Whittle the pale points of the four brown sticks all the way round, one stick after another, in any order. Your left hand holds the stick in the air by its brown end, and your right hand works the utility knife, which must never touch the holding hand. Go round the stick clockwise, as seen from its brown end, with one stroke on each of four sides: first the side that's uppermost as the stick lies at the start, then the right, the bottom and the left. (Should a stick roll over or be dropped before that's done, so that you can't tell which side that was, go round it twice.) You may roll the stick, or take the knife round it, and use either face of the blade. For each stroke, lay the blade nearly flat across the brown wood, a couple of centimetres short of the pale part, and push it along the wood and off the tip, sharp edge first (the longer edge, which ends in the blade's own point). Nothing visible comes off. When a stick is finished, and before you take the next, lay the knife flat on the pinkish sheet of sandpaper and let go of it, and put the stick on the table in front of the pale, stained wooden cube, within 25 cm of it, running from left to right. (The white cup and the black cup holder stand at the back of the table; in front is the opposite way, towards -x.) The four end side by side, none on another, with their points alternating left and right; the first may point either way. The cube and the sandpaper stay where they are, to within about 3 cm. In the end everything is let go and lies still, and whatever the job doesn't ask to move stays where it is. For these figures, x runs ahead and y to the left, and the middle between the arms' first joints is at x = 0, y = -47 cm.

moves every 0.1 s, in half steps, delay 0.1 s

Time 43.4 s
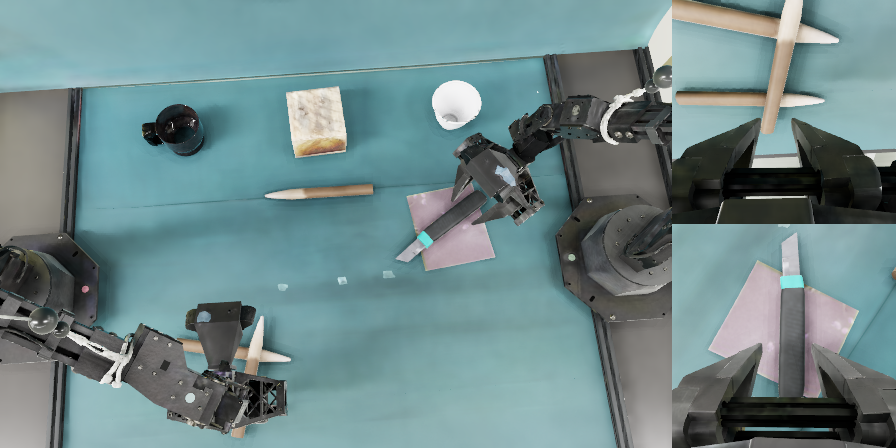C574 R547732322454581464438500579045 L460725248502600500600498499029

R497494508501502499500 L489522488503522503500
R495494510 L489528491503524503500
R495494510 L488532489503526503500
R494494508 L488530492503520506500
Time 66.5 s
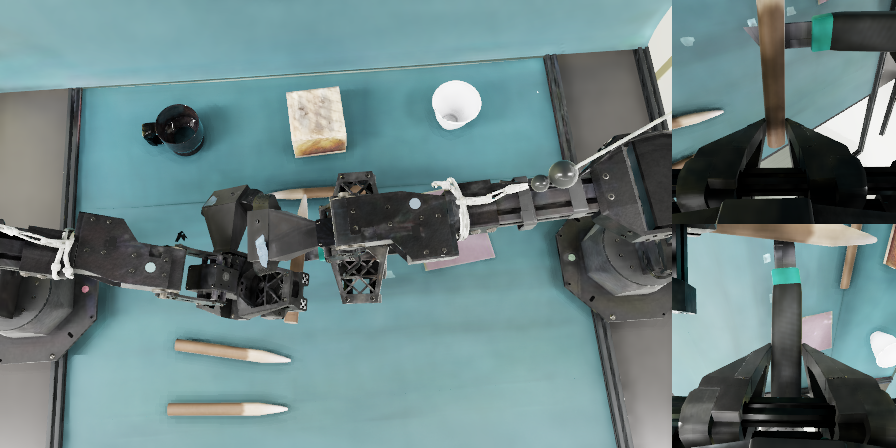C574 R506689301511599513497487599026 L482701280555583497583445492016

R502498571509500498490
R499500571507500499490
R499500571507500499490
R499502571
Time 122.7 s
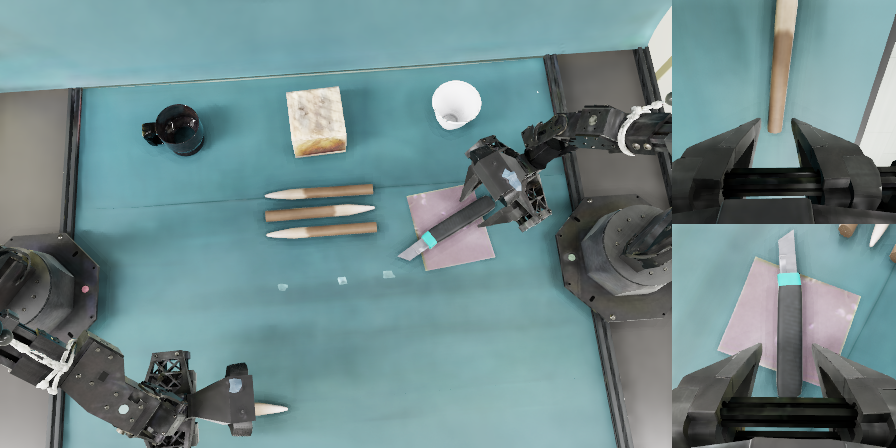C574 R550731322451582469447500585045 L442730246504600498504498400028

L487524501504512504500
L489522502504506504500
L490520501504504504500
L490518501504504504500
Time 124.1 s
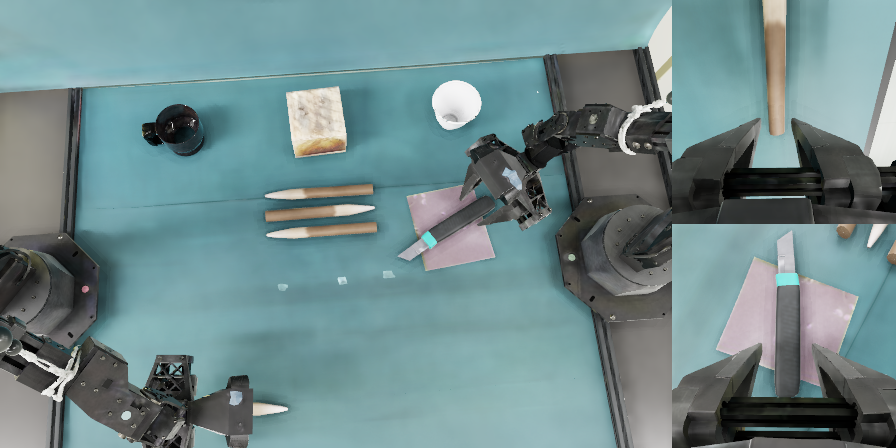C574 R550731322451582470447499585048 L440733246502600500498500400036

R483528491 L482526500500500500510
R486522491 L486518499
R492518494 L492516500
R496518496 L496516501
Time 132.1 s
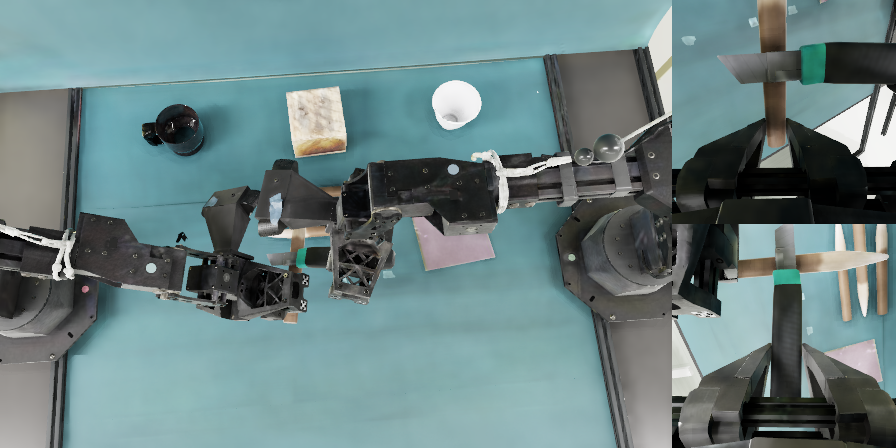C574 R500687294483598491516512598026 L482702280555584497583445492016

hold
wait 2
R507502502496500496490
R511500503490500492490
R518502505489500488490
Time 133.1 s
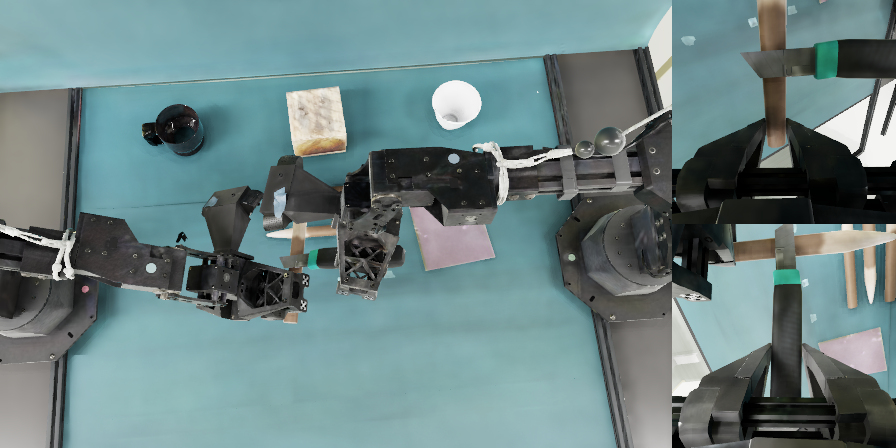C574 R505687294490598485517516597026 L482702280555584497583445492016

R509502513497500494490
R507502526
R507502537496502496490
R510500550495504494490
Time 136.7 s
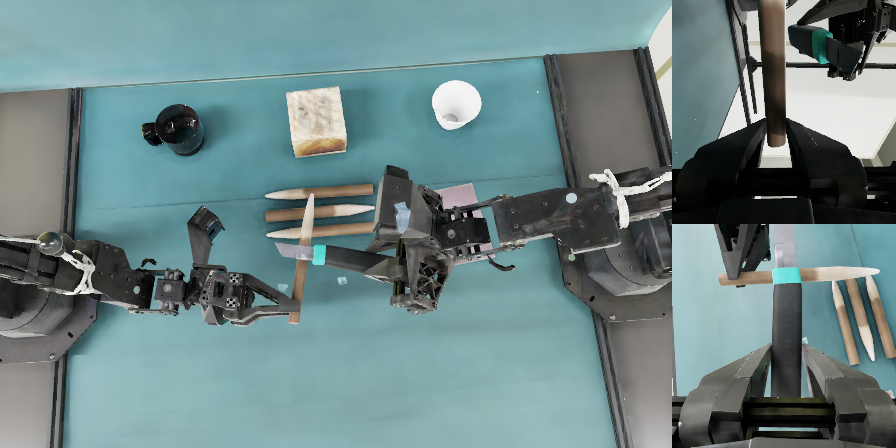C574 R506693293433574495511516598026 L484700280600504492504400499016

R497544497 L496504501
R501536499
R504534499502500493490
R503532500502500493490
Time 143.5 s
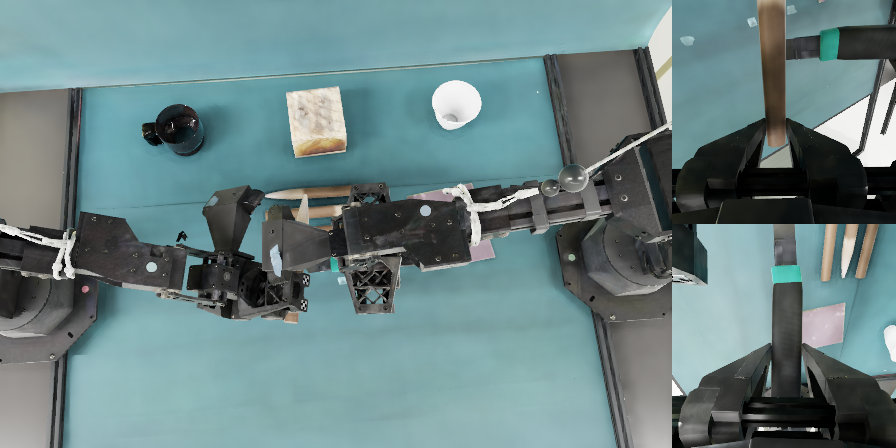C574 R510691295513599509498491600026 L482702280555584497583445492016

R501492499
R500494500
R500494500
R500494500
R500494500
R500496500
hold
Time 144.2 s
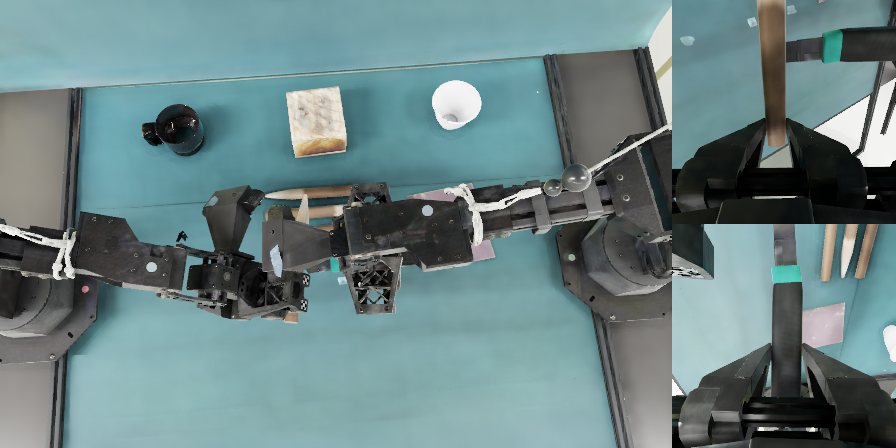C574 R510691295513599509498491600026 L482702280555584497583445492016

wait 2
R493500501504500504490
R486500502508500509490
R479500500508500512490
R476502500506502513490
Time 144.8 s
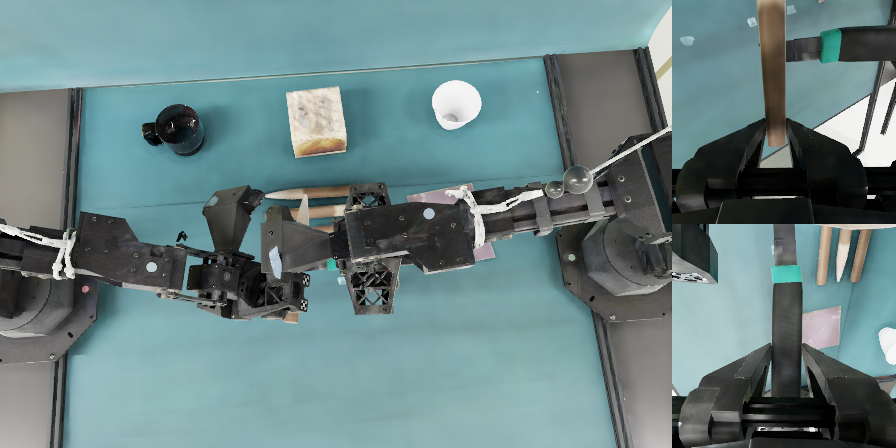C574 R509690295509599513497488599026 L482701280555584497583445492016

R481500506504502510490
R489502512503502506490
R494502527
R497502535503502500490
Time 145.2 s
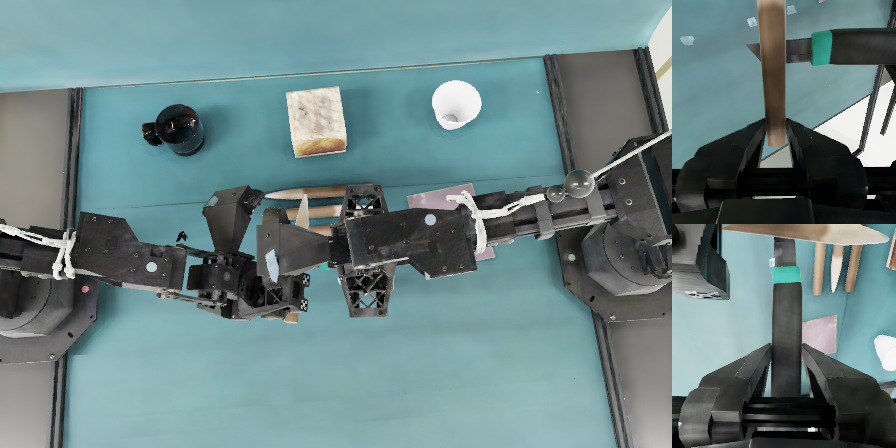C574 R506690295505599514498486599026 L482701280555584497583445492016

R500500554506500497490
R504498564509500495490
R503498570509500495490
R503498570507500496490
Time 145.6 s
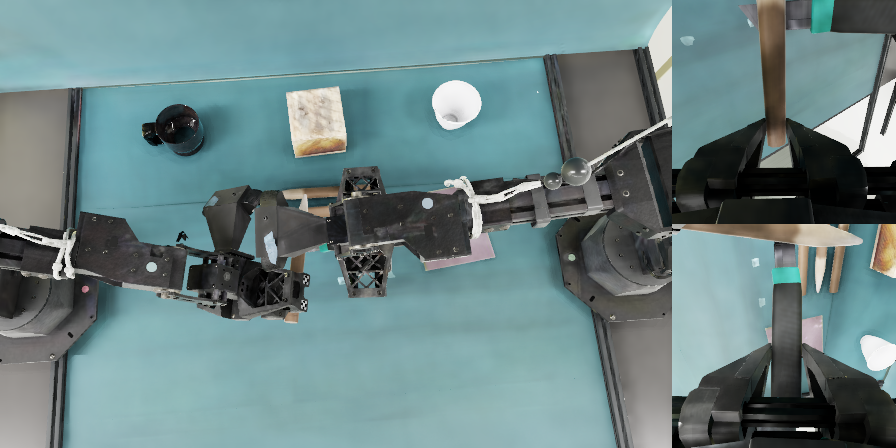C574 R506690304506598518496482598026 L482701280555584497583445492016

R501500569506500497490
R501500569507502499490
R498500569
R498502569
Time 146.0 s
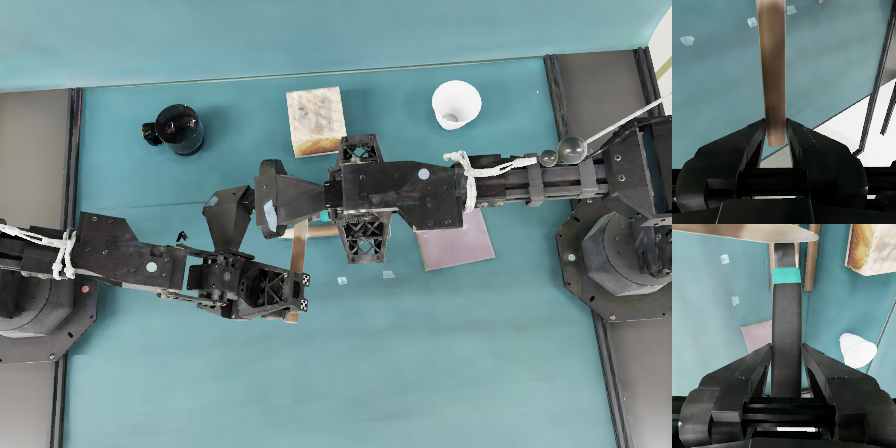C574 R506689315507597522495479598026 L482701280555584497583445492016

R502502568
R505504565
R514522549500504508490 L500500500499500487490
R525542531499504517490 L499500499499500474490
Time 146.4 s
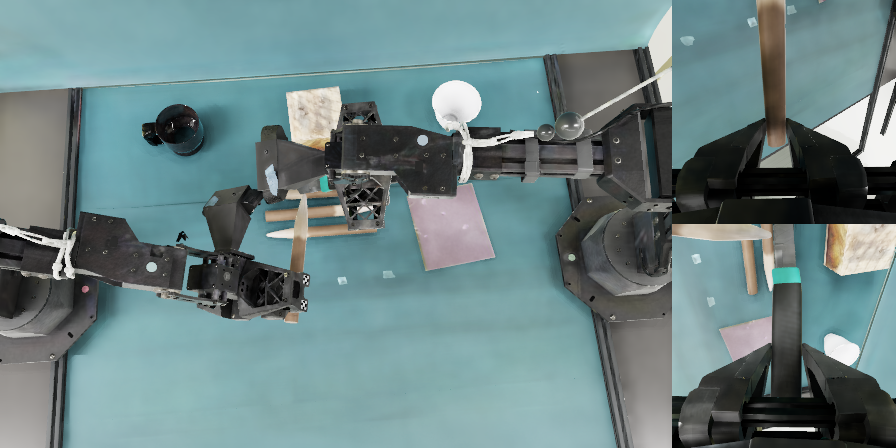C574 R507690325505597522496478598026 L482702280556583497582444492016

R528562504500502524490 L500496500496500460490
R529572485499502528490 L499494499497500455490
R523574463497502530490 L497496500497500452490
R516568446498500531490 L497494500497500452490
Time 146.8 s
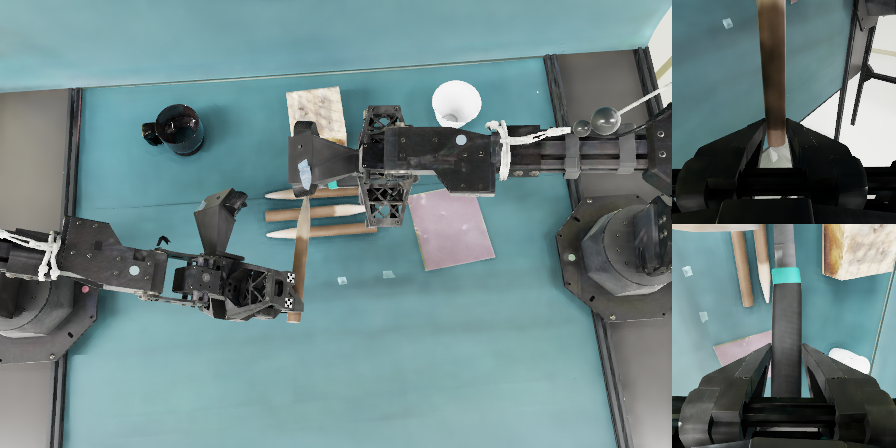C574 R511699324488597522501478598026 L483702280575566496565425494016

R508562431497498530490 L496494498497502455490
R502556428497498530490 L496494498497500455490
R498550426499500528490 L496496498498500453490
R495546426499500528490 L496500501498500453490
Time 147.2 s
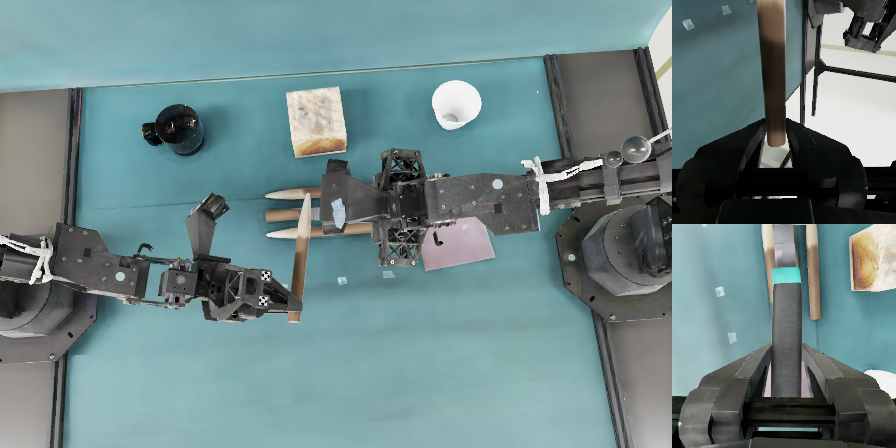C574 R511706311469593521506480598026 L484700280591541494541409496016

R495540429499498525490 L494504497497502455490
R496534439497498521490 L494504497498502456490
R501526462499498511490 L493504498497502470490
R504518472500496508490 L492504500499500474490
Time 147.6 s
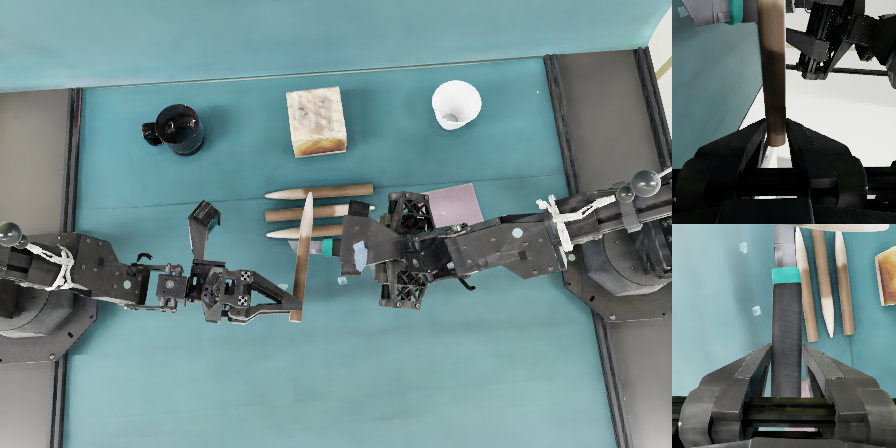C574 R509710300454587519508483598026 L484700280598516493516401498016

R508512474498496507490 L492506500499500474490
R510512481 L492504500500500482490
R515506487499496499490 L492504500500500492490
R517502495500496494490 L492506500
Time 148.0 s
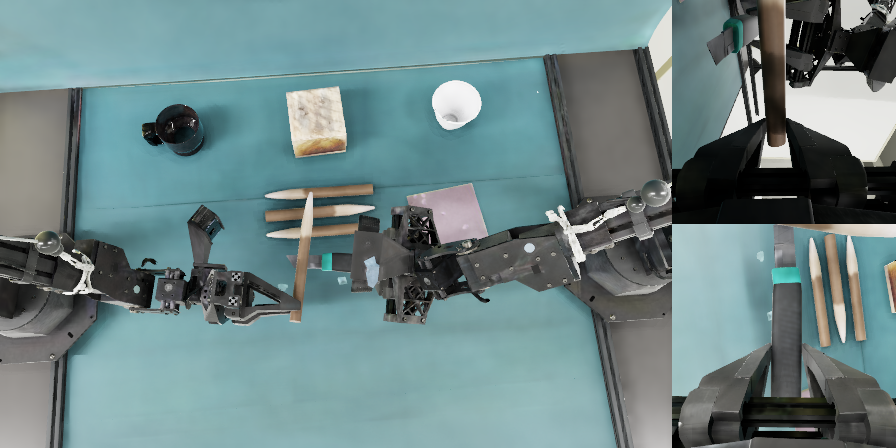C574 R510709296450585517507484599026 L484700280600504493504400499016

R517500498499496493490 L490508498
R516502497499498493490 L490508498
R511500498499500493490 L492506497
R510500499499498493490 L493506498
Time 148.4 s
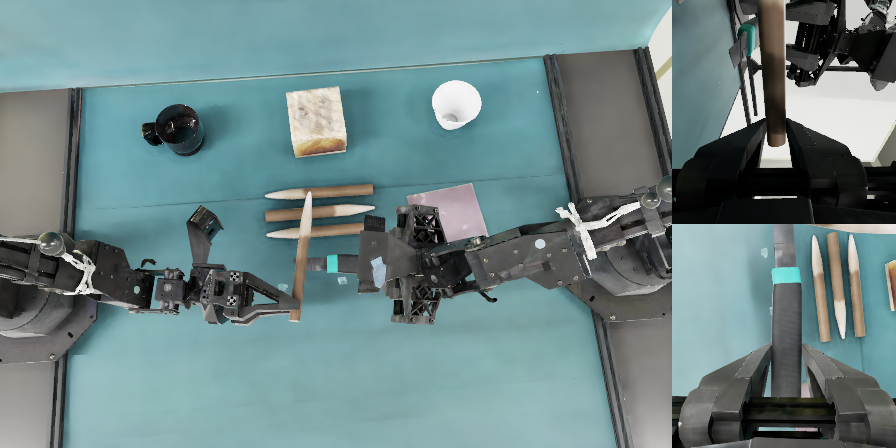C574 R512706296452586516505485599026 L484700280600504494504400499016

R506496497 L496502498
R503496497
hold
R500504500
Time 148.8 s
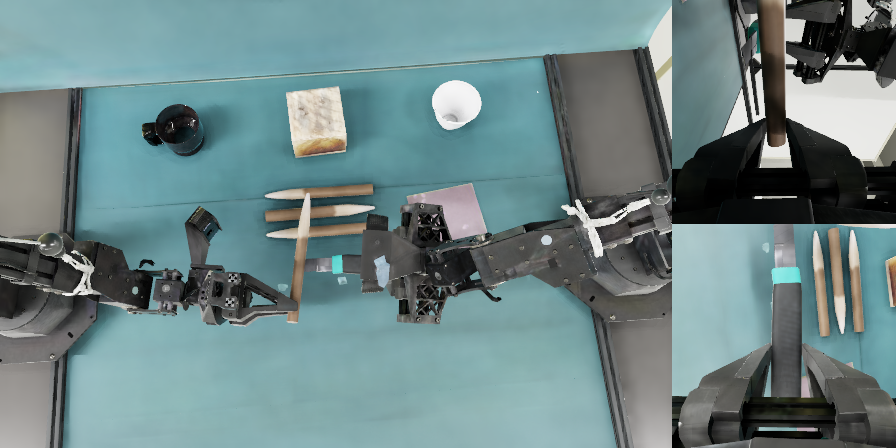C574 R513705295453587515504485599026 L483701280600505493504400499016

R499508501
R497510500
R499510499
R497510500
R497508500
R497508500
R500508500
R500506500
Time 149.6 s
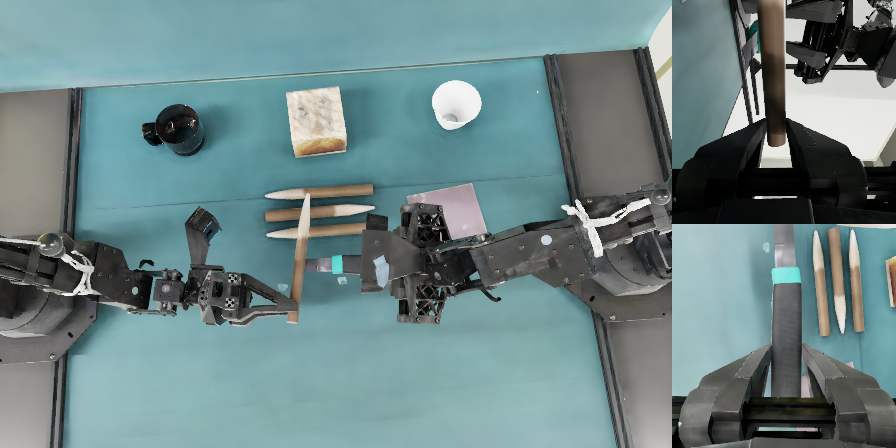C574 R513705295453587515504485599026 L483701280600505493504400499016

hold
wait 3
R496496498504502504490
R493490495508504509490
R489484491508506512490
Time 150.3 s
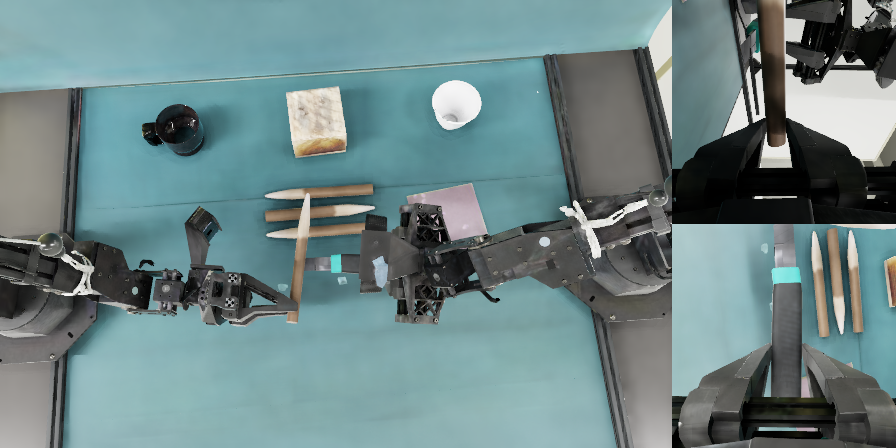C574 R512705295451586517506484598026 L483701280600505493504400499016

R488484492506506513490
R489488499504504510490
R493494507503504506490
R493494519
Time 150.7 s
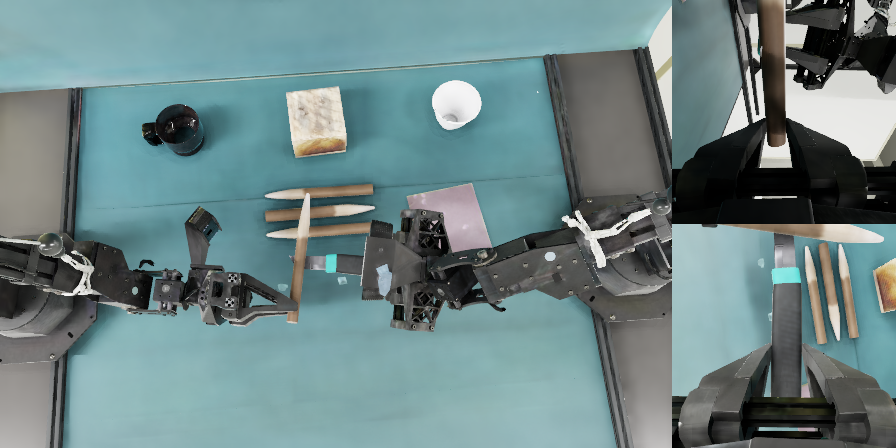C574 R511703294447582521510481598026 L483701280600504493504400499016

R494496529501506501490
R496496547506508500490
R497496554509508498490
R500494559511508498490
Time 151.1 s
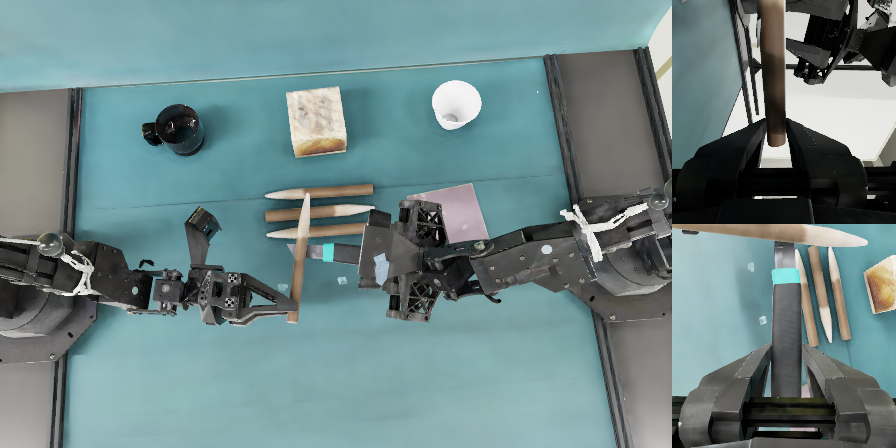C574 R510702300448582524512479597026 L483700280600504493504400499016

R497492562510508499490
R494490562510508502490
R494488565508510503490
R491490565505508506490
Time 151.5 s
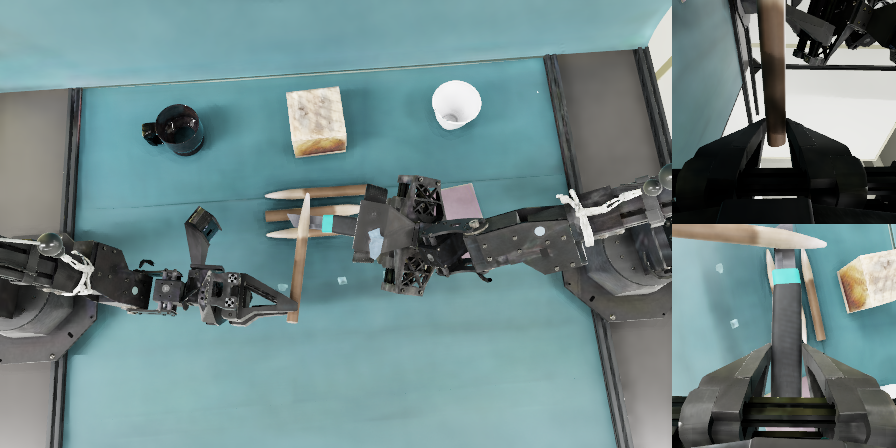C574 R510702310449580531517474595026 L483700280600504493504400499016

R491490565503508506490
R495492566503506503490
R498496564
R518498543500500500490 L494502505510500508490
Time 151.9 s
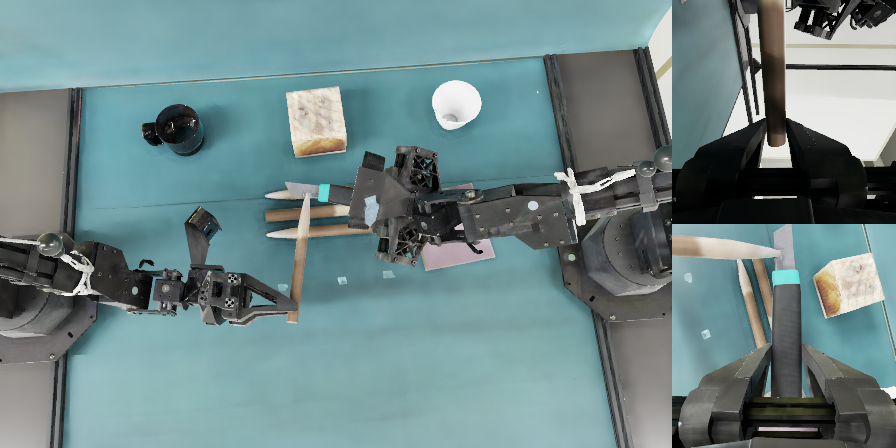C574 R509701321449579534519472594026 L483700280600504493504400498016

R537498526500496500490 L488504511519500515490
R555502513500492497490 L486504515529500523490
R560504510499492499490 L489508521531500529490
R562510509496492498490 L489514523531500531490
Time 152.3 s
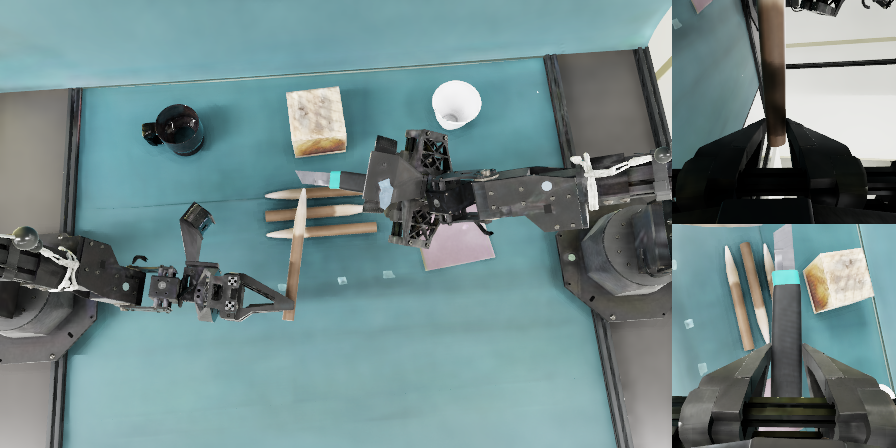C574 R515701324448579532514471595026 L481702282598518495517403484016

R563512508493490498490 L493512525531502531490
R558516504492488497490 L497510524532504530490
R554518503490490498490 L499508523532506530490
R548520503490490498490 L502508523530506530490
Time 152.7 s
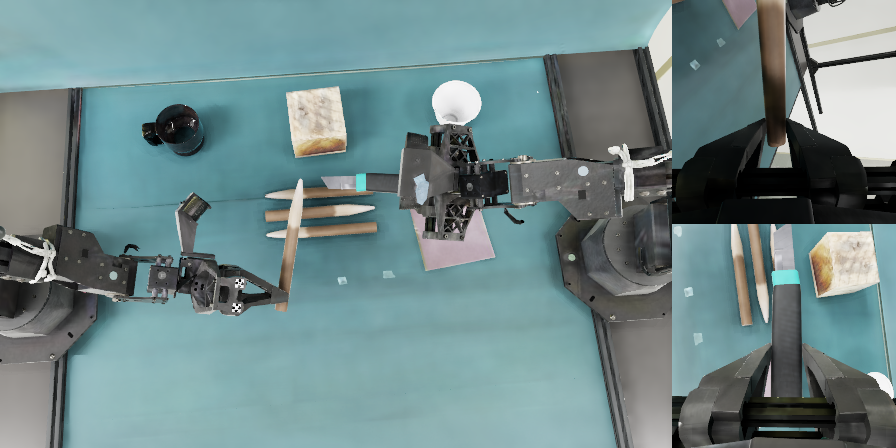C574 R524703325447581525504473596026 L479705285592539498536413465016

R544522501490490498490 L502506523527506530490
R538522501489490497490 L500508524527508530490
R537522499489490497490 L500508524525512531490
R531520499490492498490 L503508524525512531490
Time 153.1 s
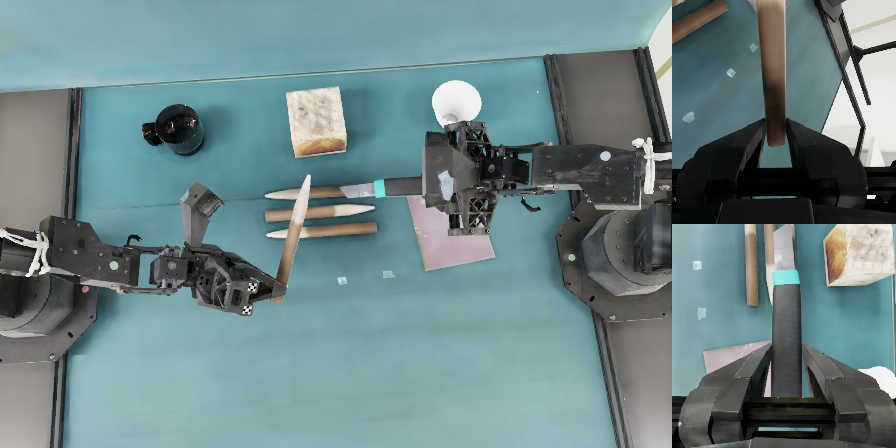C574 R530706325447583516494477597026 L477709289582557501549429449016

R530522497490492498490 L503508524525514531490
R529522496490490498490 L503510524525516531490
R530524497490490498490 L503514524524518532490
R527524497489492499490 L501516526519518534490
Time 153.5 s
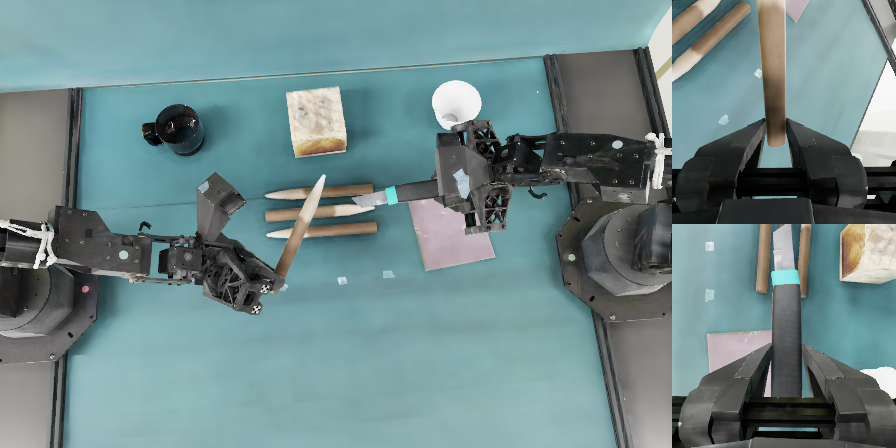C574 R534708324446584509485480597026 L476711293570572504556450434016

R529526496487492498490 L502518523518518535490
R529528493487492498490 L503518524517518533490
R529530493486490496490 L503518524515520535490
R530532492486490496490 L504518526514522533490
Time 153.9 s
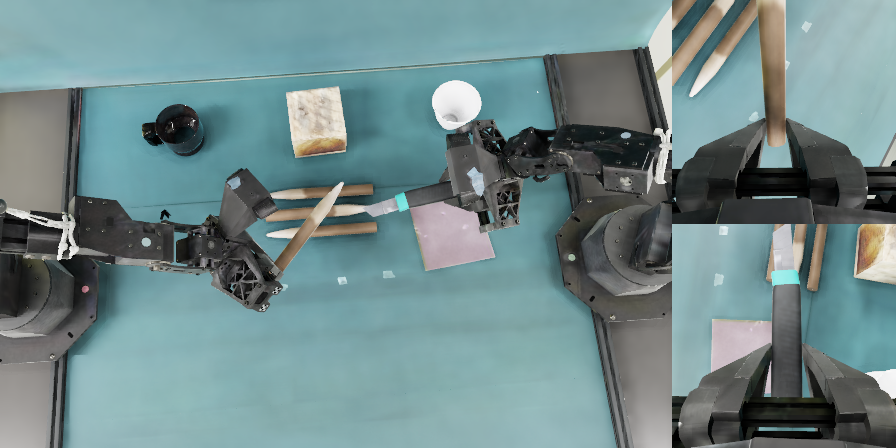C574 R538712324446584501476484596026 L475715296553585505555470422016

R530534492483490496490 L501520526512522535490
R532540490483490496490 L501522526511524533490
R530542489480490496490 L501524526508524533490
R529546487480488496490 L503526527505526533490
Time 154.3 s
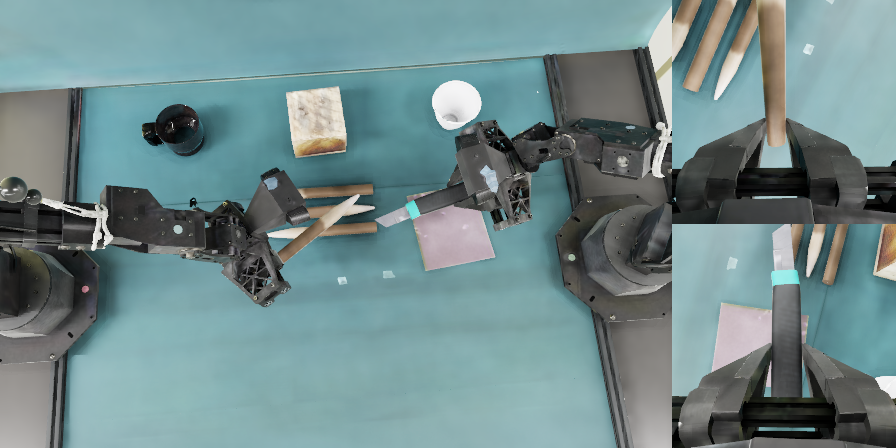C574 R542717324447584489465490593026 L474721301531595504545489411016

R529548487480488496490 L503528527503526533490
R526550487482490498490 L504532526501526531490
R526552484480490499490 L504534526501526528490
R522552483483490499490 L504534523500530524490
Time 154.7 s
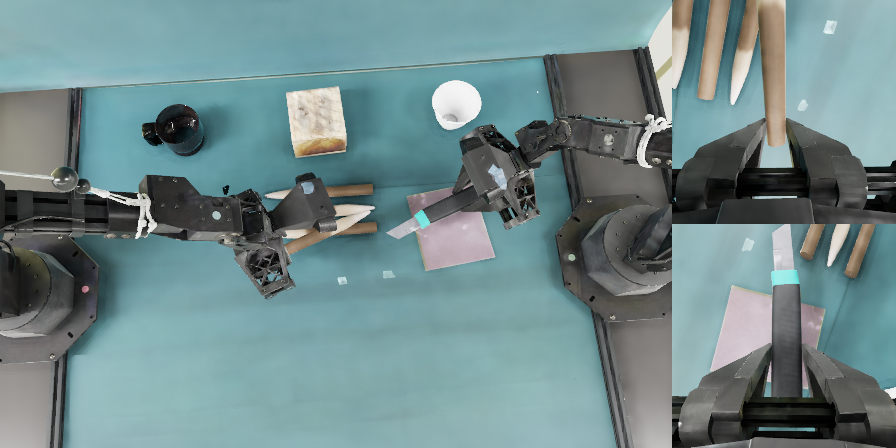C574 R545725323449583479455495589026 L473728304512599502529498404016

R521552484485492498490 L505534520500534518490
R518550484487492498490 L506532516499536511490
R515544484489494499490 L506530513501534507490
R512532486490498498490 L509516510500522503490
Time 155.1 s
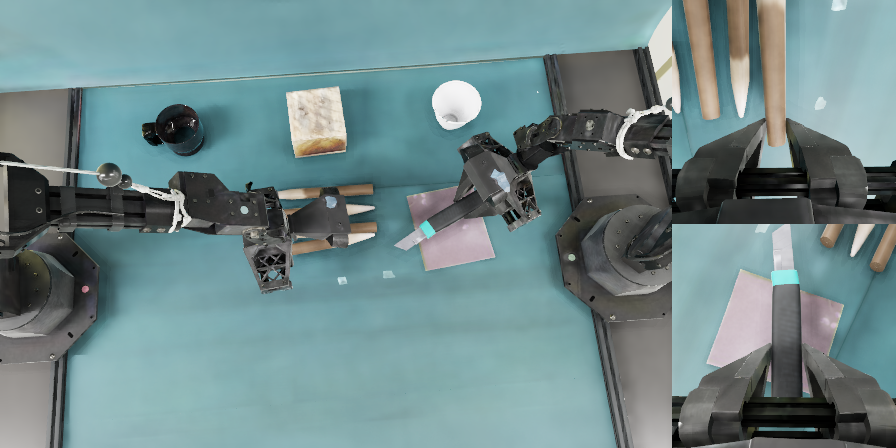C574 R546731323450582473449497586026 L473734306504600501509500400016

R511526488493500498490 L510512508500510500490
R511526488493500498490 L511512506
R511526488494500500490 L510514505
R512522486493500498490 L508508503
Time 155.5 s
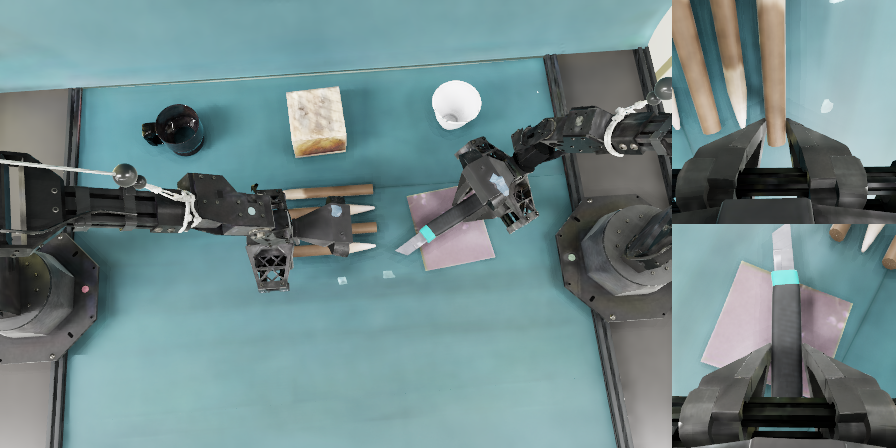C574 R546735323450582472447496585026 L474738307503600500504500400016

R511520488493502498490 L507508505
R511520485493504498490 L504510504
R511522488493504498490 L506512503
R512520486492504497490 L503510503
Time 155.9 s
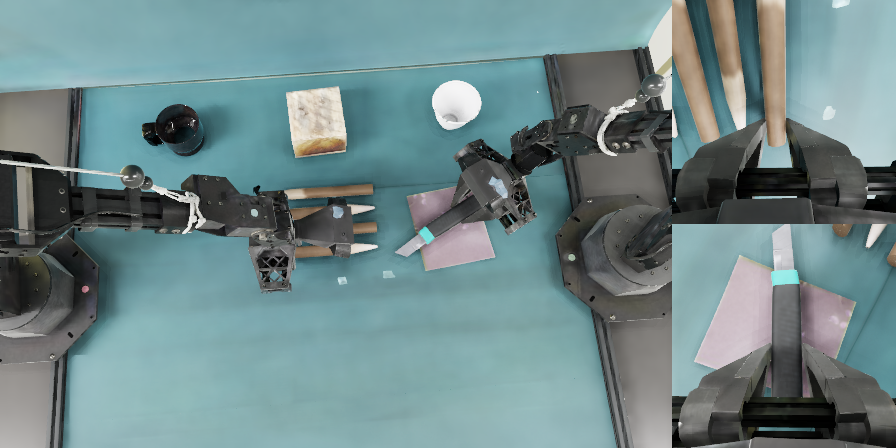C574 R546738323450582472447496584026 L474740307504600501504500400016

R511514485492504497490 L503504503
R512508486493504498490
R511506485493502498490
R512506486493502498490
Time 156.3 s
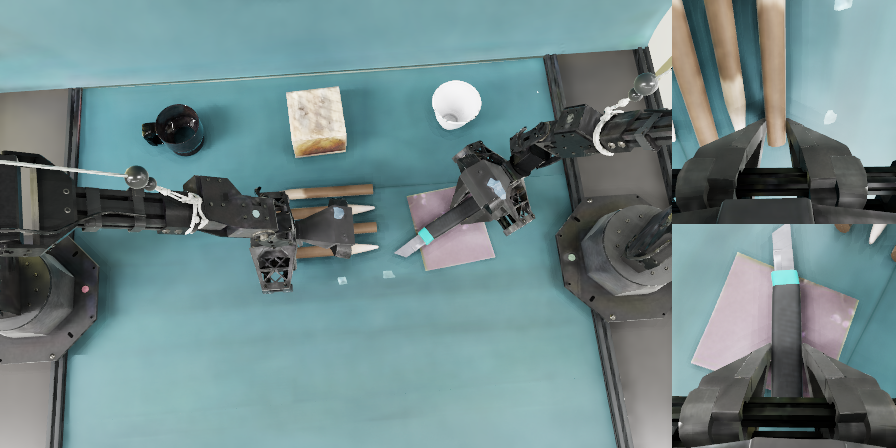C574 R546738323450582472447496585026 L474740307504600501504500400016

R512506486493502498490
R509502489493502498490
R506502492
R503500494
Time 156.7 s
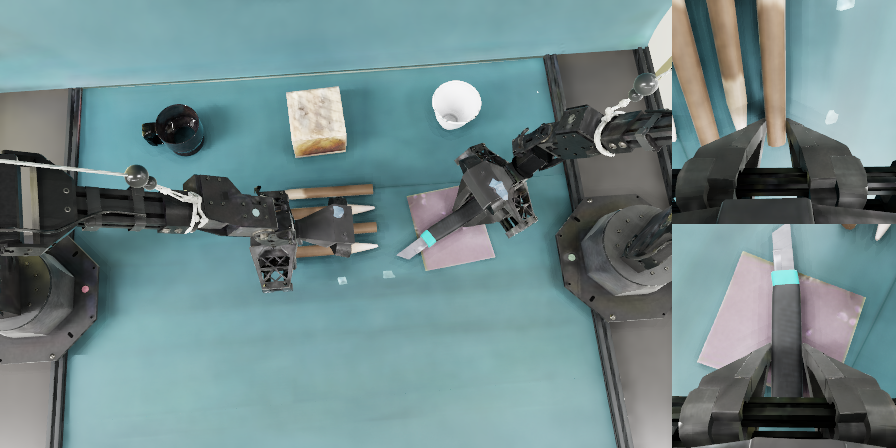C574 R548739321450582470448499585026 L474740307504600500505500400016

hold
hold
hold
hold
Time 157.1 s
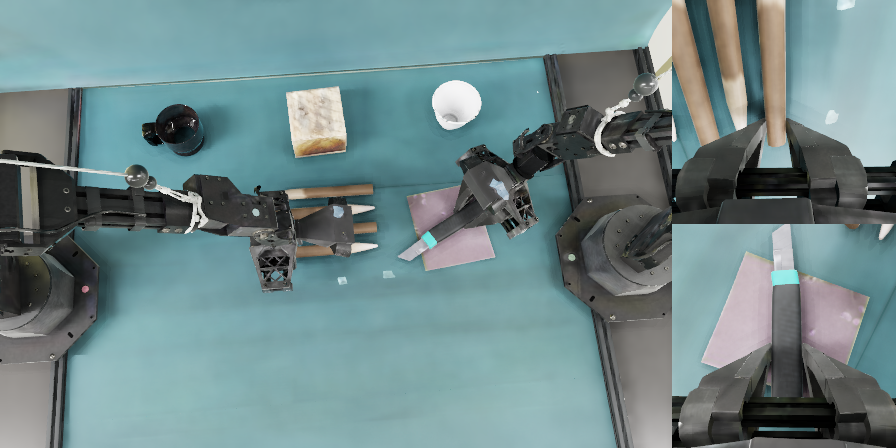C574 R548739321450581470448500585026 L474740307504600500505500400016

R499500501500500500521 L500500500500502500514
R499500501500500500521 L501498501501502499514
R500500500503500500518 L500500500500500500511
hold
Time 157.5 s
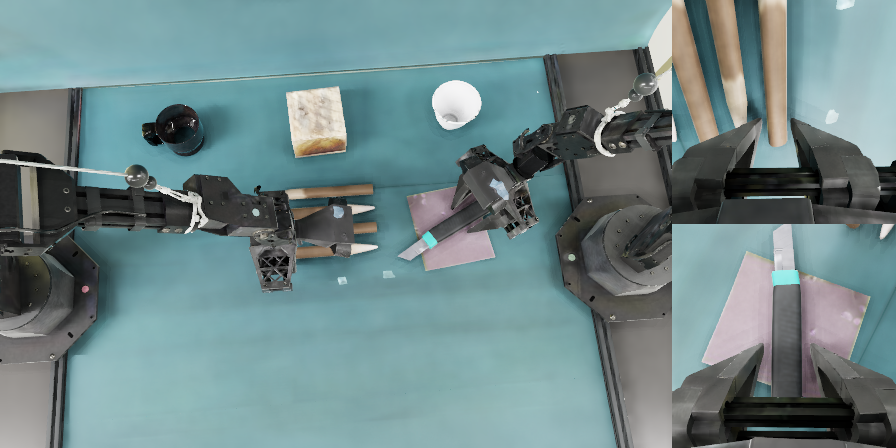C574 R548739321451582470448500585045 L474740307504600500504500400028

hold
hold
hold
hold
hold
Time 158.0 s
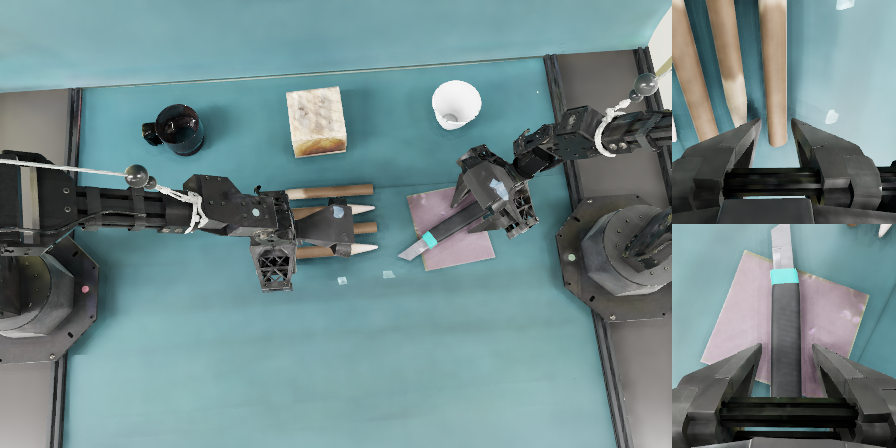C574 R548739321450582471448499586046 L474740307504600500504500400028

R497486500 L501480501
R500474500 L500464500
R500464500 L497446500
R499462501 L494434500
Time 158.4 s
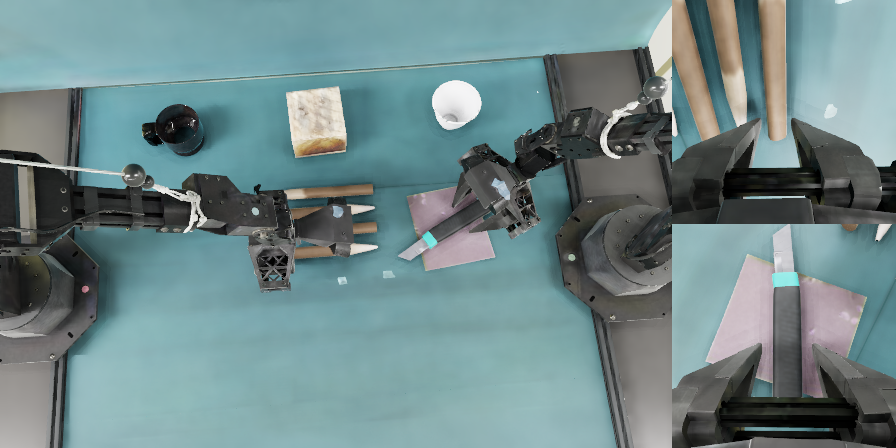C574 R548736321451582471449500586046 L473737307502600500504500400028

R497460503 L487434498
R493458507 L478438496
R493458507 L469444496
R491456508 L461450492
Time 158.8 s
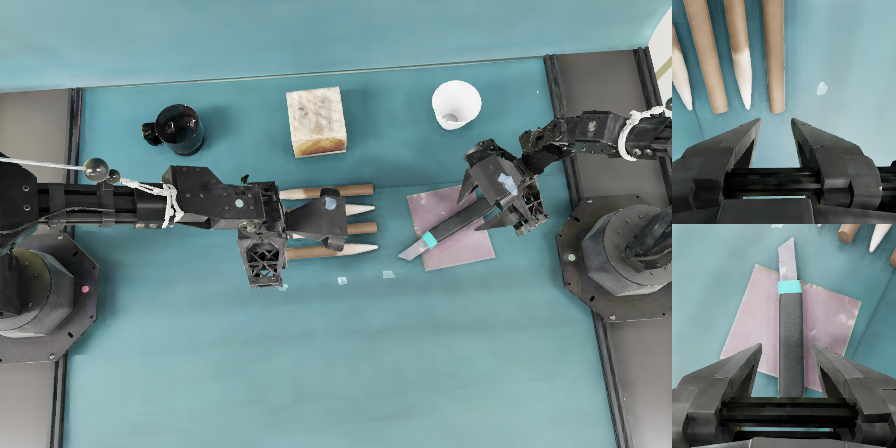C574 R549729320451582470449500586046 L470726306504600500504500400028

R491456508 L458454492
R491456508 L455456492
R491456508 L455460492
R491456508 L455462492
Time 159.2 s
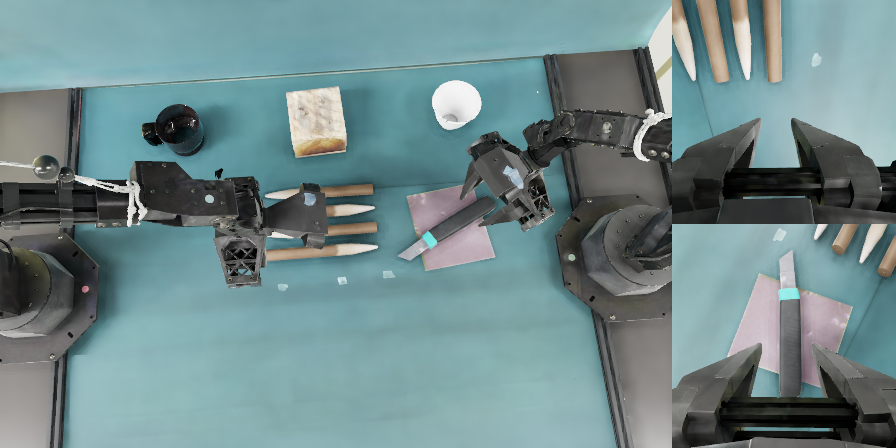C574 R549723320451582470448500586046 L464719305504600500504500400028

R491456508 L458466492
R491456508 L459470494
R491454508 L462474494
R491454508 L462478494
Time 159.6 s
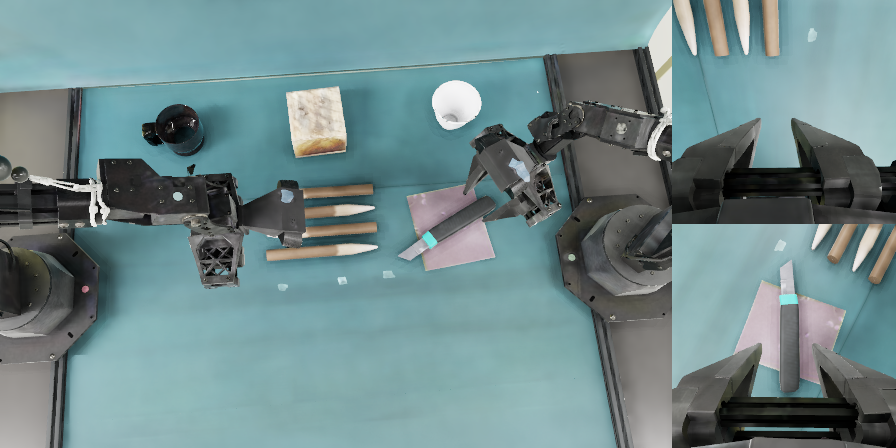C574 R549716320451582470448500586046 L457713304504600500504500400028

R491456508 L465480494
R491456511 L466482493
R490458509 L468484494
R490460509 L469486496
